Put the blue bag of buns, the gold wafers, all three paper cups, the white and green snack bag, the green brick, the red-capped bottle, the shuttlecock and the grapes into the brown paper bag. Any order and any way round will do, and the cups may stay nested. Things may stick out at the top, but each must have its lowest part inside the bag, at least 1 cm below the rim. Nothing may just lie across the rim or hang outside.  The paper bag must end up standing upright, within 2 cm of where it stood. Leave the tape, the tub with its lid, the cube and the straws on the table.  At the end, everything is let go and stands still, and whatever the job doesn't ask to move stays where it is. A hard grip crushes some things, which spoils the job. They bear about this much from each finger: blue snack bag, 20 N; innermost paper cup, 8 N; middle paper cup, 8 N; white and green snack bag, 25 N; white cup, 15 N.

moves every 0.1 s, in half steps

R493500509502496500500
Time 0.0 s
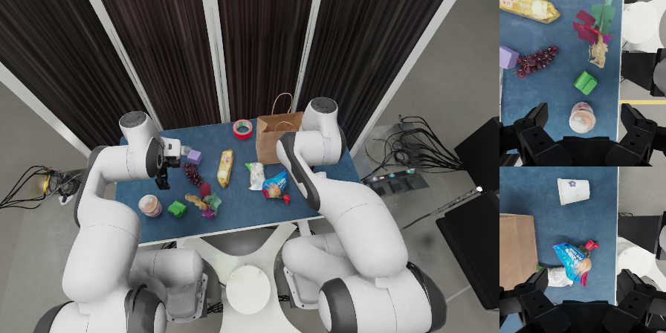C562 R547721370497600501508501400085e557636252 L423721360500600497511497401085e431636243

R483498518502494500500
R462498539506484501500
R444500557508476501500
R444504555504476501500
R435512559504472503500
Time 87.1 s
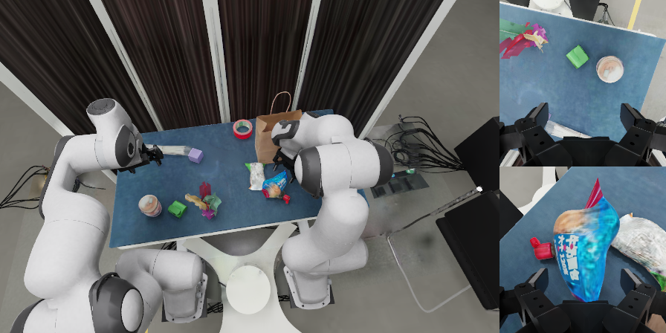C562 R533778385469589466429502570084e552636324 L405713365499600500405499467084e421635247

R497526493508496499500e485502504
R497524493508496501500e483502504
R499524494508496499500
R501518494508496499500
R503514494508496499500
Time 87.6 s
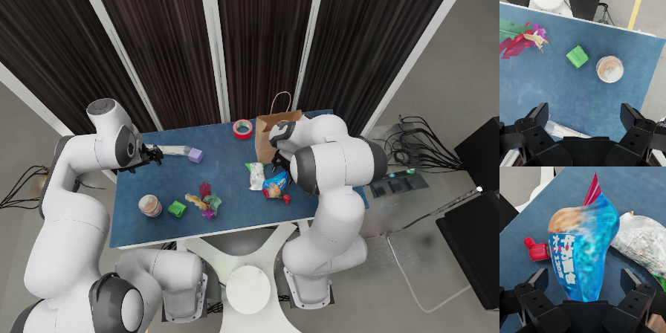C562 R532780385469589466429502571084e550637325 L405713365499600500405499467084e421635247

R505510493506496501500
R507506493506496501500
R507506493506496501500
R507506493506496501500
R505506493506496501500
R505506493506494501500
R505506495506496501500
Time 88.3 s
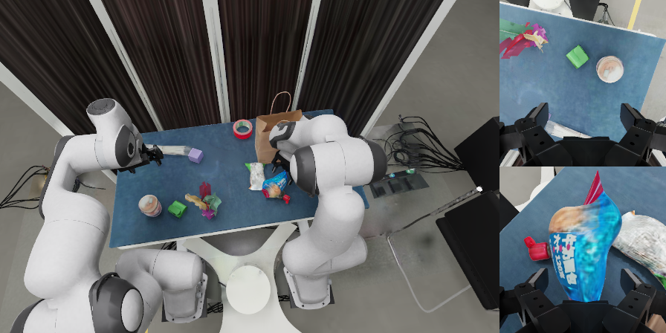C562 R532781384469589466429502570084e550637325 L405713365499600500405499467084e421635247

R505504497506496501500
R505504497506498501500
R505504497506498501500
R505504497506498501500
R503502496506496501500
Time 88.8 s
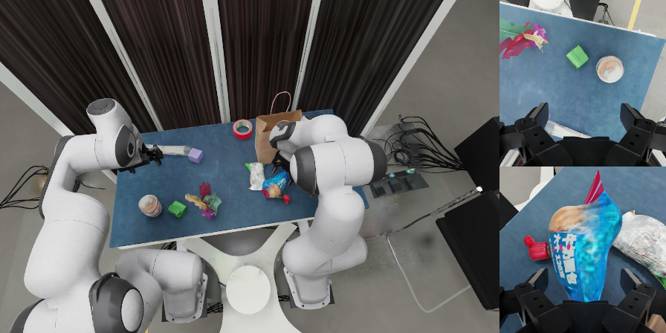C562 R532781385469589467429501570084e550637325 L405713365499600500405499467084e421635247

R503502496506496499500
R503502496
R503502496
R503502494
R503502494
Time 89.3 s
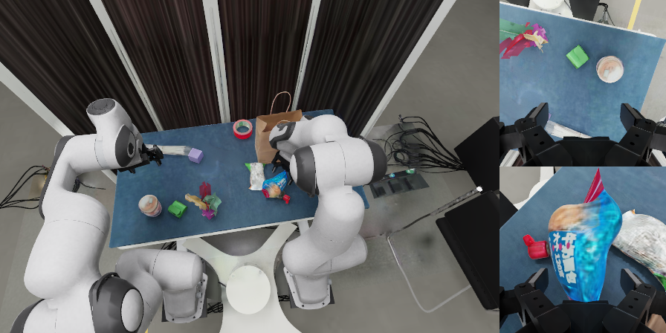C562 R533782385469590467428501570084e550637325 L405713365499600500405499467084e421635247

R503500494
R503498494
R503498496
R503498496
R499500492502500502500
R496502487499500504500
R490506482497502508500
R487508480495502507500
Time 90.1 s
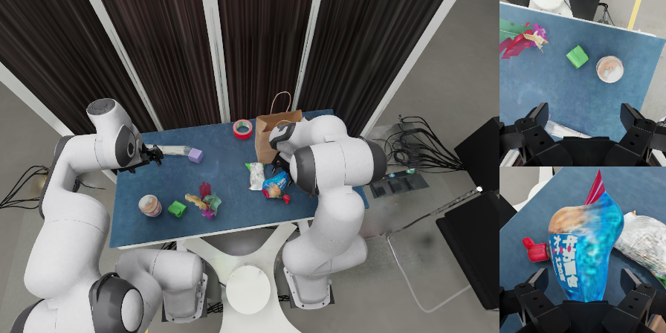C562 R532782384468589467429500571084e550637326 L405713365499600500405499467084e421635247

R487510480493500509500
R487510480493500509500
R484508482493500509500
R486508484493500509500
R488504486495500507500e489506509
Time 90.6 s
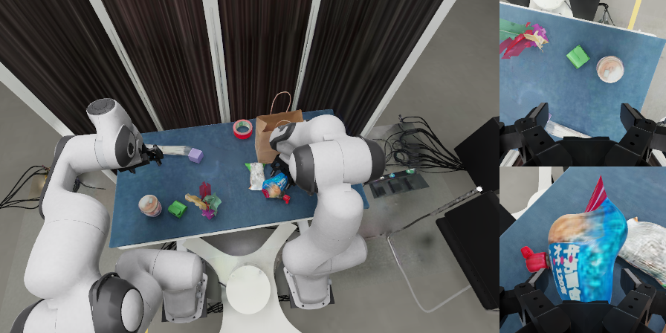C562 R530784381464587465431501572084e550638327 L405713365500600500405500467084e421635247

R488504488495500507500e487504506
R491502491497498506500
R493500493
R497498495
R498498498
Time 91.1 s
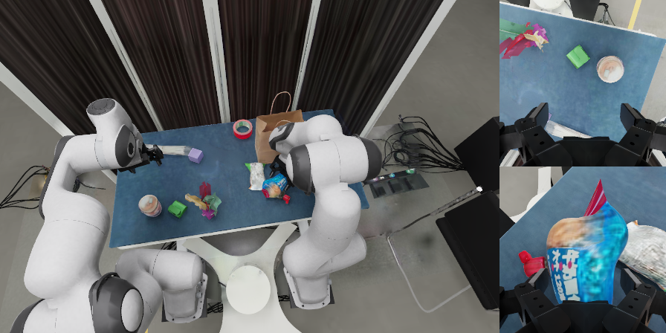C562 R529785380463586464431500572084e548638327 L405713365500600500405500467084e421635247

R498498498
R498498498
R497498495
R497498495
hold
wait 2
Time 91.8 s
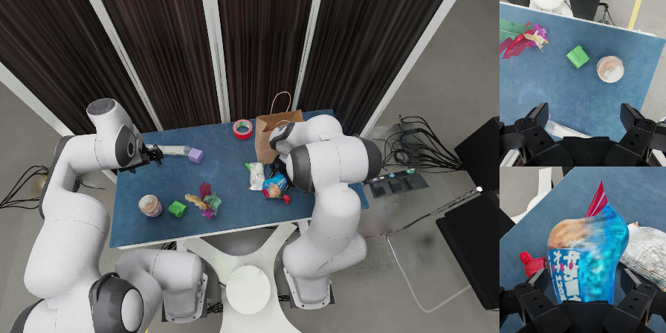C562 R529784379462585464430500572084e548638327 L405713365500600500405500467084e421635247

hold
hold
hold
hold
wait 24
R500500500500500500483
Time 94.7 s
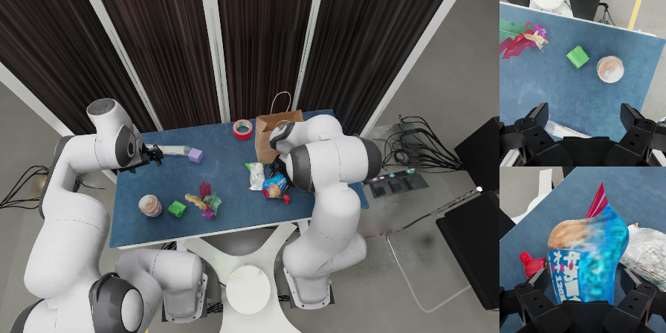C562 R529784379462585463430500572083e548638328 L405713365500600500405500467084e421635247

R500500500500500500483
R500500500500500500486
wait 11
R498492498
R498484498
R498466498
R497448495500498500500
R498420498500494500500
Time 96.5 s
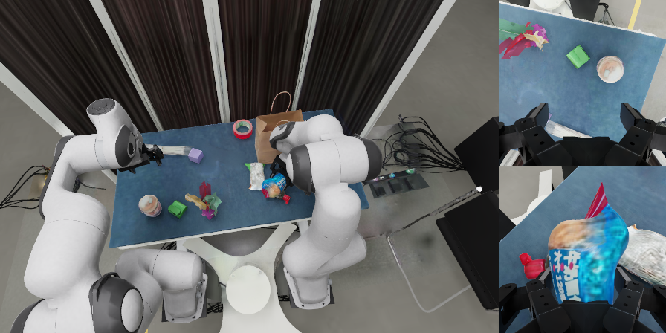C562 R528783379461584463430499571068e548638326 L405713365500600500405500467084e421635247

R502396498500490498500
R512376504501484496500
R519364509501480492500
R523360511503478490500
R526360514504476488500
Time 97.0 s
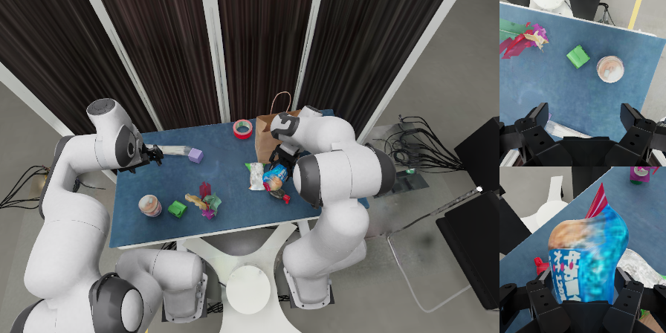C562 R528764382465584460422497562068e551633316 L405713365500600500405500467084e421635247

R530364516506474489500
R532366517504474488500
R535370523506472487500
R538374530506472487500
R541380542506470487500
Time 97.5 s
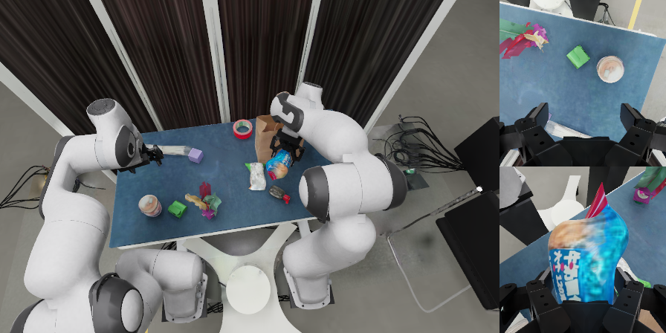C562 R530741387474587458412497548068e553630308 L405713365500600500405500467084e421635247

R541384550506468489500
R541396564506466489500
R542406577506466489500
R540428588506468489500
R539446596504470488500
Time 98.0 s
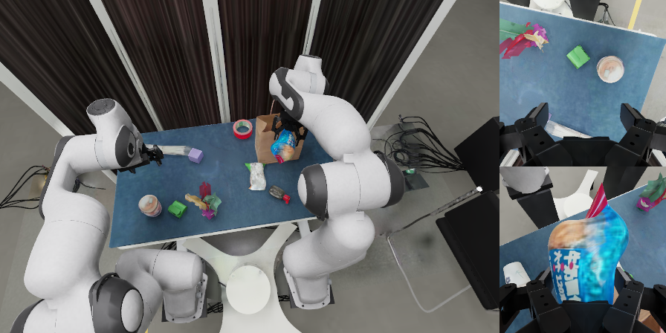C562 R533723398482589459405495530068e552631311 L405713365500600500405500467084e421635247

R535466580500476488500
R533474583500478488500
R534474588500478488500
R532476571500482488500
R533472577502482488500
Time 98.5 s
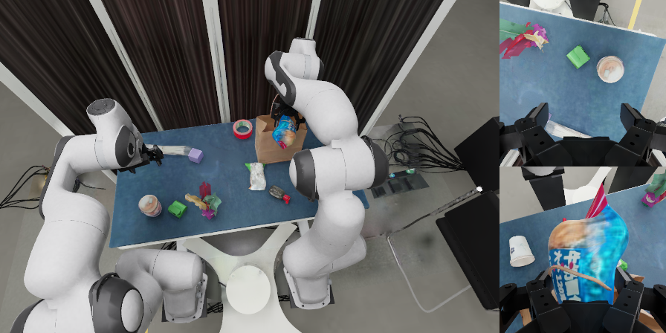C562 R534720412488590459402495517068e549636323 L405713365500600500405500467084e421635247

R535470584502480488500
R535472568502484488500
R536474576502484488500
R537474582502484488500
R538474590504480488500
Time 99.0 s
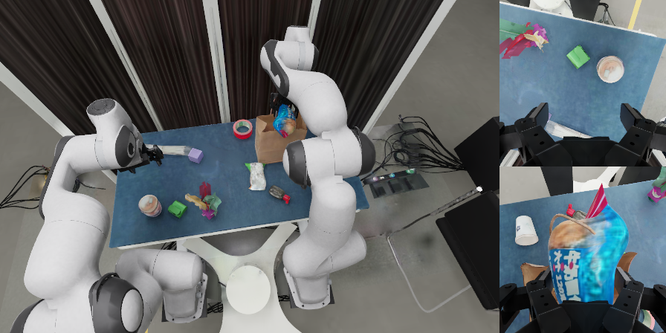C562 R535718425493591460400495506068e547642334 L405713365500600500405500467084e421635247

R538474590504482488500
R536478572502486488500
R536478562501488490500
R535478551501490490500
R536476547503490490500
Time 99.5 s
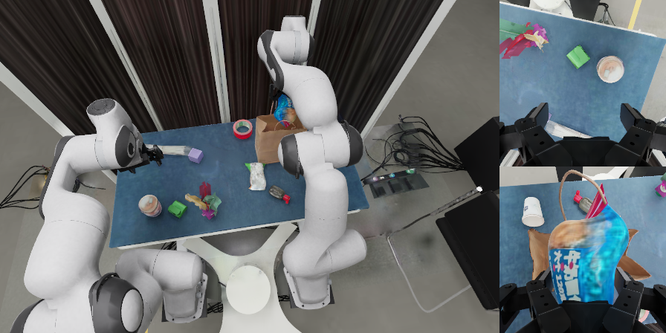C562 R535717437497592461400495497068e545651345 L405713365500600500405500467084e421635247

R535476535501492490500
R534476531501494490500
R533476527501494490500
R533478525501496490500
R533478525501496490500
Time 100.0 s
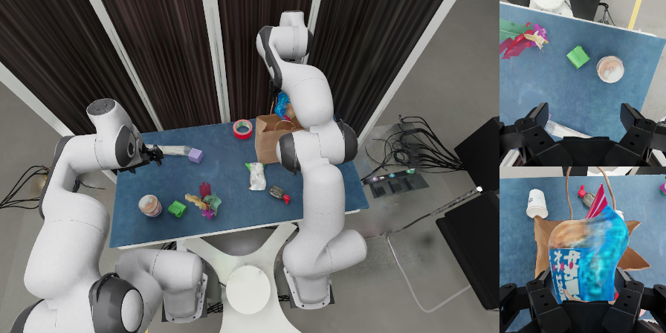C562 R536716441498592462400495493068e545656350 L405713365500600500405500467084e421635247

R534478519501496490500
R534478519501496490500
R534478519501496490500
R533480513501498490500
R533480511501500490500
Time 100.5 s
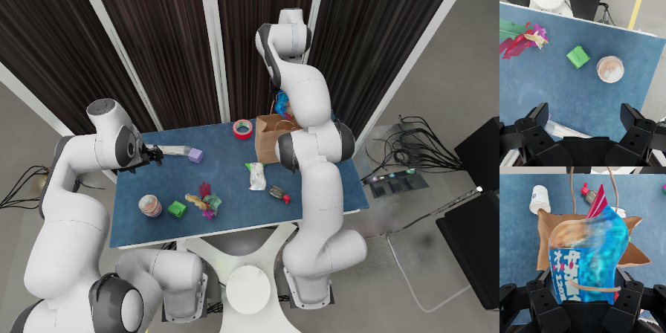C562 R536716444500592462401496490068e545660353 L405713365500600500405500467084e421635247

R531482506501500490500
R532480502501502490500
R532480501501502490500
R532480501501502490500
R532480501501502490500
R532480501501502490500
R530480500501502490500
R530480500501502490500
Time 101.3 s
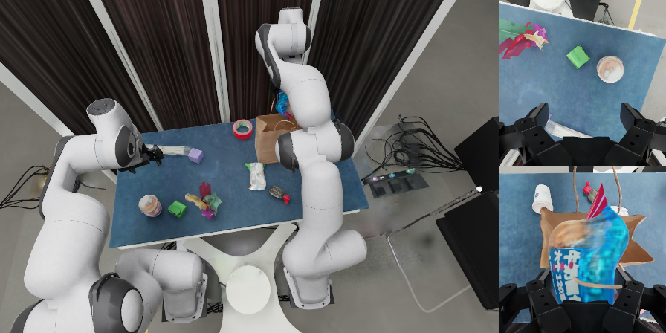C562 R537716445501593462401497489068e545661353 L405713365500600500405500467084e421635247

R524480499501502494500
R520484499501502494500
R519486497501502494500
R519486497501502494500
R519486497501502494500
R519486497501502494500
R519486497501502494500
R519486497501502494500
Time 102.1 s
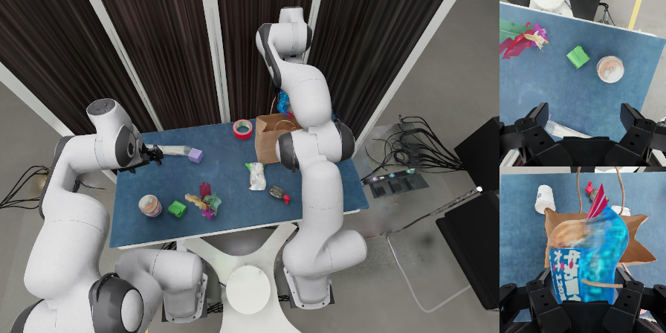C562 R538715445502593463401498490068e545661353 L405713365500600500405500467084e421635247

R515486496
R509488495
R503490496
R499494496
hold
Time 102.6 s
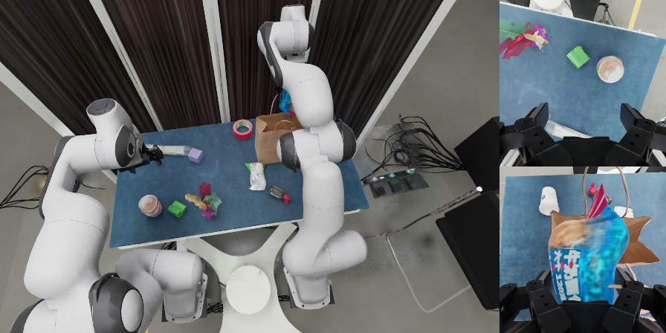C562 R540713445503593463401500490068e546660353 L405713365500600500405500467084e421635247

hold
R498504500
R498504500
hold
hold
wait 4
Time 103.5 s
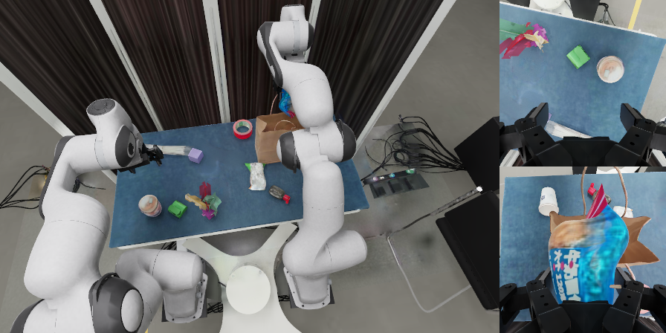C562 R540713445503593463400500490068e546660352 L405713365500600500405500467084e421635247

R500502500
R500502498504500501500
R500502498510498501500e499462467
R498500498516498500500
R499496494522498501500
R498492486526498502500
R499490480530498502500
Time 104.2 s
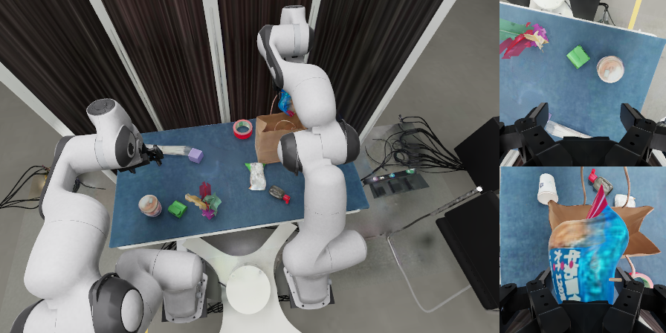C562 R539713447503596473401500490068e546653347 L405713365500600500405500467084e421635247

R502490474534498503500
R504492470536498503500
R504492468536498503500
R504494468538500503500
R506496471538500503500
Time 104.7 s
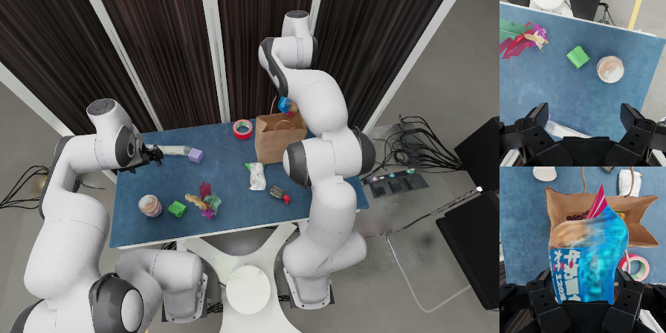C562 R539711447502600495401501489068e547641331 L405713365500600500405500467084e421635247

R506496471540500504500
R508496471540500504500
R508494473540500504500
R508494473542500504500
R508496473542502504500
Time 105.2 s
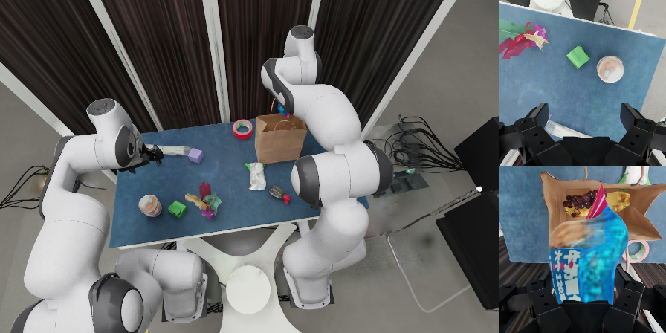C562 R539711445500598519401502487068e550633316 L405713365500600500405500467084e421635247

R506498473540502504500
R506504471540502504500
R506508471540502504500
R506514469540502506500
R507520467537502507500
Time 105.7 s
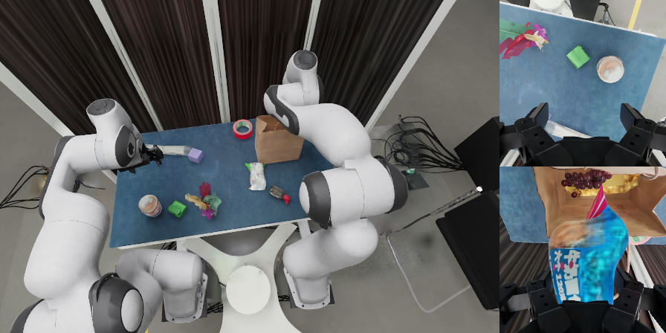C562 R539713443498591541401504487068e553630305 L405713365500600500405500467084e421635247

R509524465537502507500
R511524467535502507500
R513526467536502505500
R515528468536502505500
R518528472533502507500
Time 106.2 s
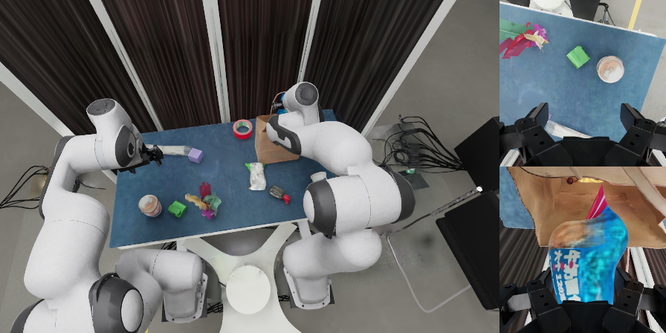C562 R538719440495580559401504487068e554629300 L405713365500600500405500467084e421635247

R518530472529504506500
R519530476525504506500
R519530482523504505500
R520532491520504505500
R519536497516504504500
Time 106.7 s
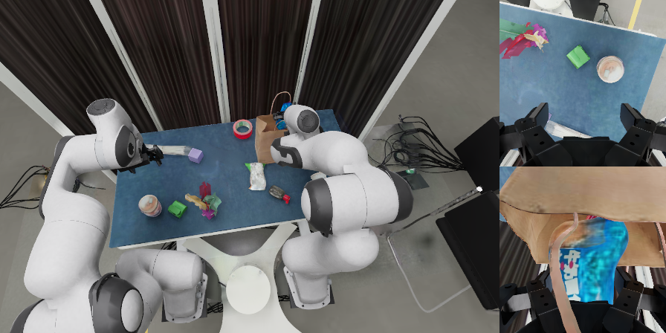C562 R538726435493572569401504486068e553629301 L405713365500600500405500467084e421635247

R520538503512504504500
R521536507510504503500
R523526507508504501500
R525522510506504501500
R525518510504504501500
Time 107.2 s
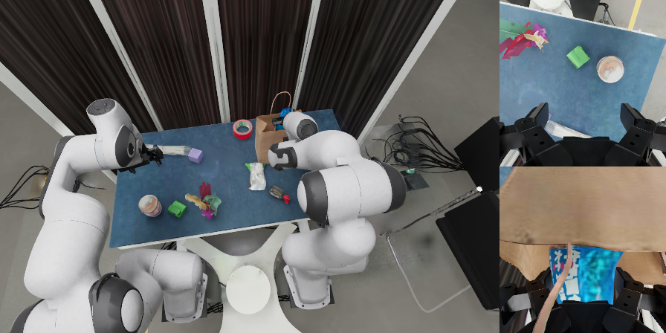C562 R537733435492570571401503486068e552630306 L405713365500600500405500467084e421635247

R525516510504504501500
R527514510504504501500
R525510512504504499500
R525510512504504499500
R525510512504504499500
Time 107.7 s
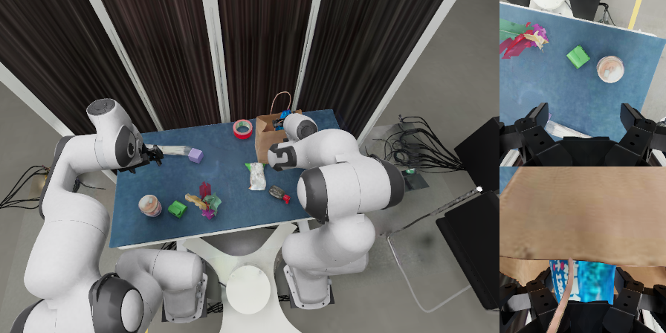C562 R538736435492571570401503486068e552630308 L405713365500600500405500467084e421635247

R523506511506504501500
R522502513506504501500
R522500513506506501500
R523498511506506501500
R522496513506504501500
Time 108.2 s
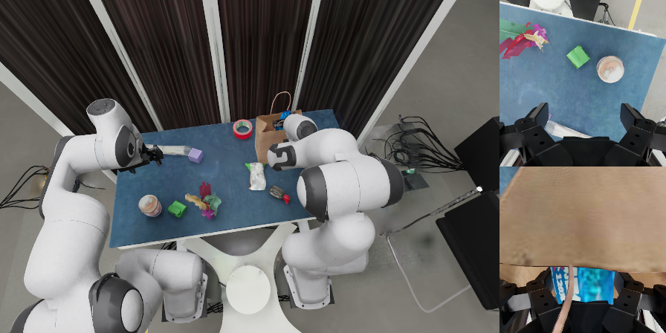C562 R538737435492572569401502487068e552631309 L405713365500600500405500467084e421635247

R520496513506504499500
R520496513506504499500
R520496513506504499500
R521496511506504501500
R519496511506504501500
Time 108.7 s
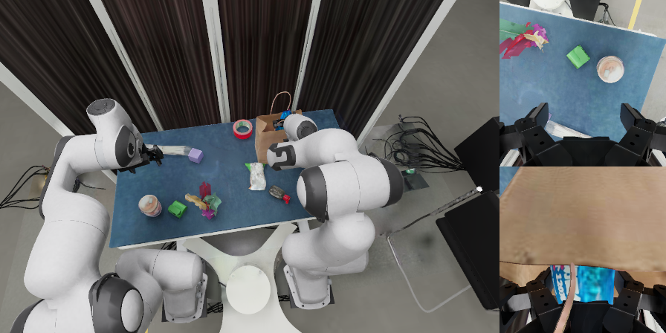C562 R538736435493571570401503487068e552631309 L405713365500600500405500467084e421635247

R519498511504504501500
R519498509
R519498509
R519498509
R519498509
R519498509
R519498509
R515500508
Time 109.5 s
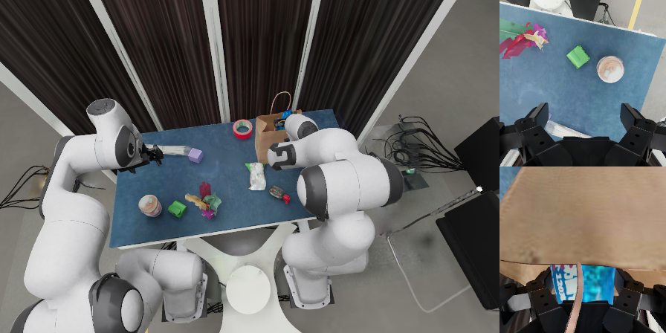C562 R540736436493570571401502488068e552631309 L405713365500600500405500467084e421635247

R509500505
R503500505
R503498505
R503498505
R501498504
R501498504
R501498504
R501498504
R501498504
R501498504
R499498504
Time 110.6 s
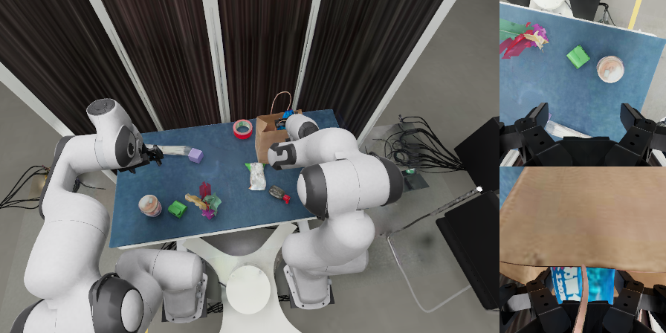C562 R541737436494570571401503489068e552631310 L405713365500600500405500467084e421635247

hold
hold
hold
R500498502502500500512
R500498502500500500512
R500500502500500500510
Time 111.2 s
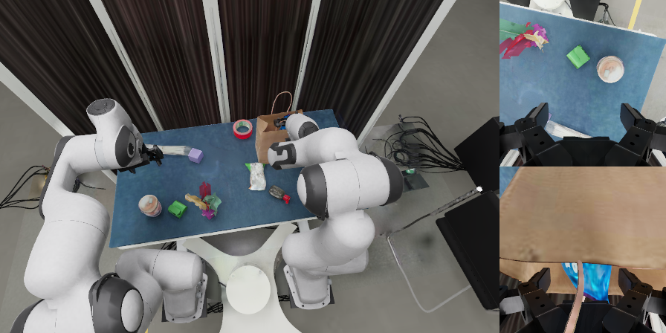C562 R541736437494569572401503489080e552631310 L405713365500600500405500467084e421635247

hold
R498506498
R499508496
R497508495
R497508495
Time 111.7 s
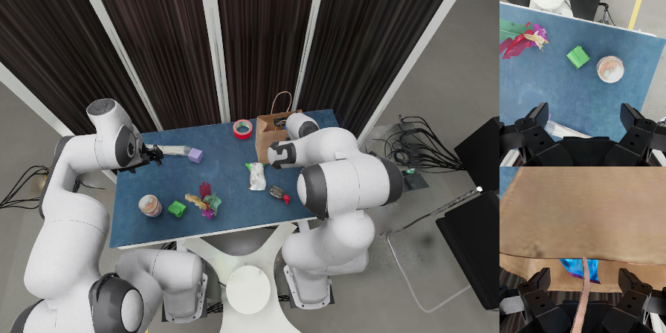C562 R541735437494569572401503489080e552631309 L405713365500600500405500467084e421635247

R497508495
R497508495
R498498488
R499488480
R499470464
R501450448
R503426424
R506412400
R505402396494502501500
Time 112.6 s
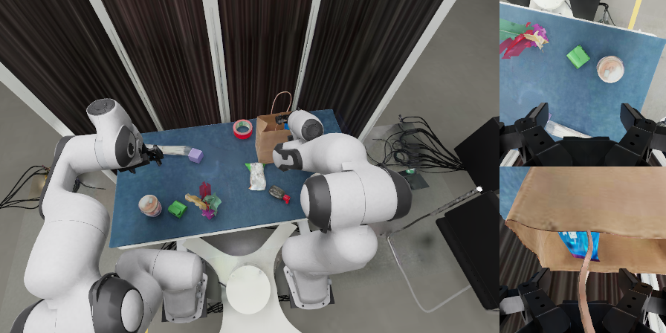C562 R542726433494568573401504488080e553629300 L405713365500600500405500467084e421635247

R500400397494502501500
R496422427486502502500
R494448457478502501500
R495480493468502499500
R494498527462502499500
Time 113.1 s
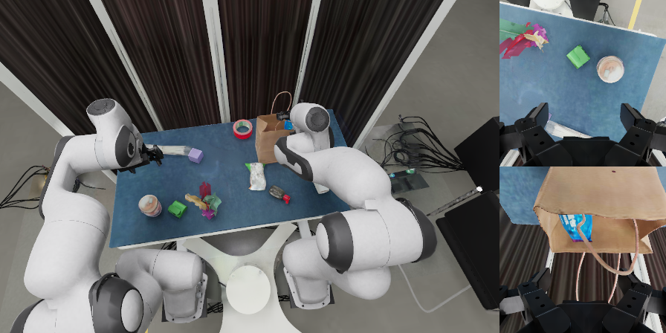C562 R541713426494575566401503488080e558628282 L405713365500600500405500467084e421635247

R493508550458502498500
R493514566456500496500
R492518572456500496500
R494520568460500494500
R499518552470502496500
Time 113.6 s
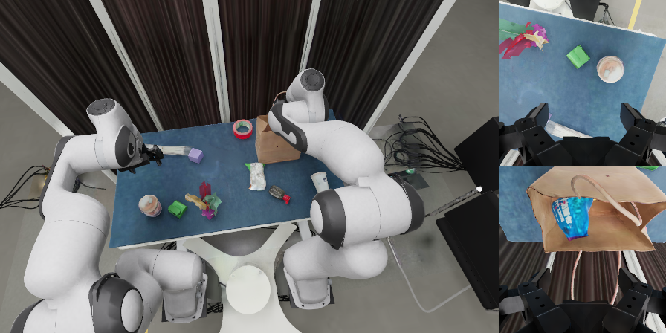C562 R539713436494589546401501487080e556628295 L405713365500600500405500467084e421635247

R502514543474502496500
R504510529478502497500
R507506521478502497500
R508502513482502497500
R509500511484502498500
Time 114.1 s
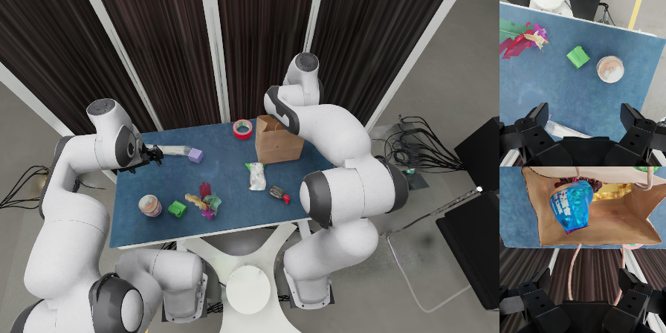C562 R538715442496593536401501487080e553630306 L405713365500600500405500467084e421635247

R509500509484502498500
R509502509484502498500
R509502505486502498500
R509502505488502498500
R510502503488502498500
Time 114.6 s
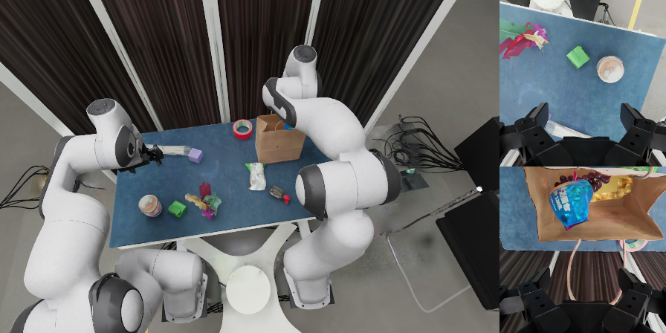C562 R537715445496595531401500486080e551631310 L405713365500600500405500467084e421635247

R510500497490502499500
R511498495492502499500
R511498491492502499500
R514498490492504499500
R514498488494504499500
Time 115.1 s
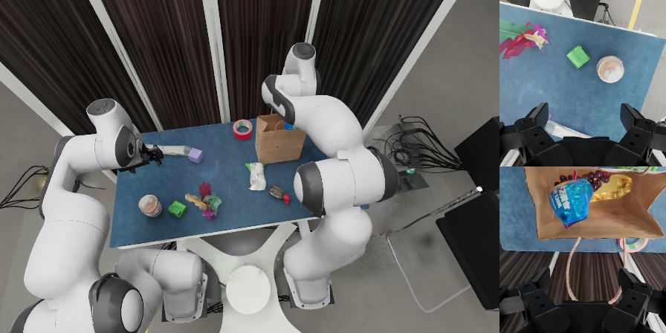C562 R537716446496595530401500486080e550632312 L405713365500600500405500467084e421635247

R514498488494504499500
R512500488494504499500
R512500488494504499500
R512500488494504499500
R512500488494504499500
R512500488494504499500
R512498490
R507496493
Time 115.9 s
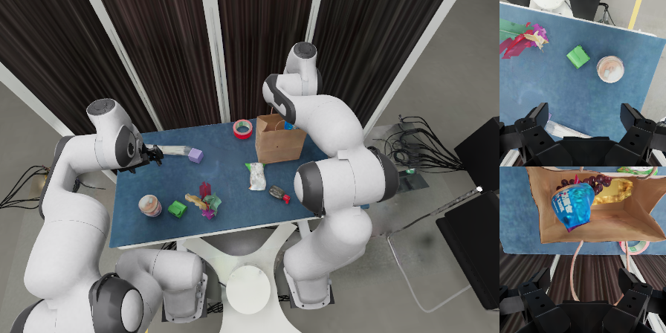C562 R538716445497596528401500487080e551632312 L405713365500600500405500467084e421635247

R503496496
R501496496
hold
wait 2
R493500495
R485500494
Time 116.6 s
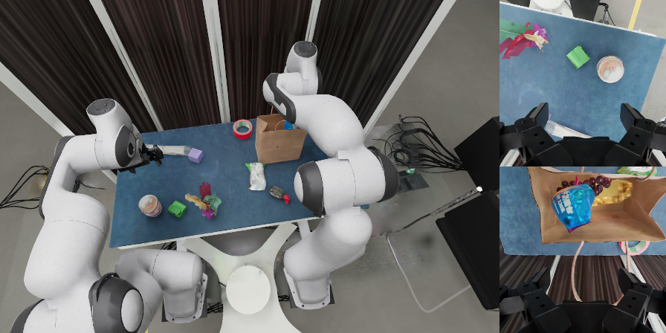C562 R538715445497596527401500487080e551632312 L405713365500600500405500467084e421635247

R473500492
R467500491
R467500489
R475500490
R481500491
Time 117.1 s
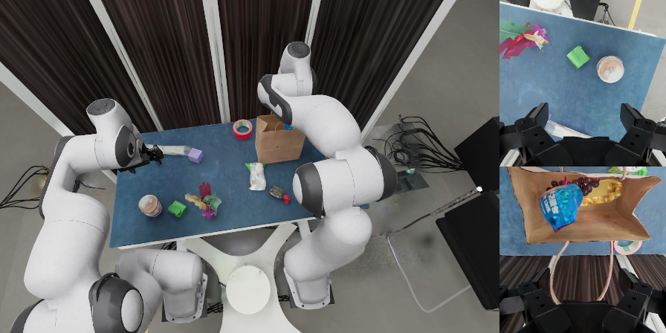C562 R532715444496596527401499487080e550632312 L405713365500600500405500467084e421635247

R485498492
R485498492
R487498490
R487498490
R489498490
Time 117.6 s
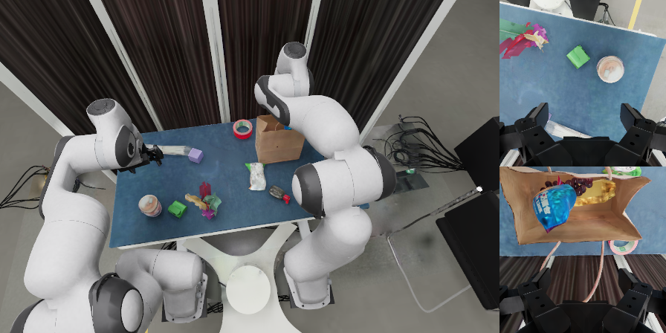C562 R529716444495596527401498488080e549632312 L405713365500600500405500467084e421635247

R495498491
R499498492
R503498494
R505498495
R505498495
